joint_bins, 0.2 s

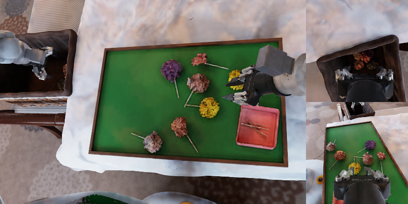R joints -113 -40 55 107 70 0 -35, 413 -122 219, 5 62 -78, 100 -8 -1, 33. L joints 129 53 -18 -73 -51 -12 15, 476 578 54, 18 15 -97, -98 4 -18, 82. Camera 177 -186 914, 23 34 -91, 23 -93 -28

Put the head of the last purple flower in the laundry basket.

130 118 141 124 145 121 123 84 110 133 139 114 144 122 126 238
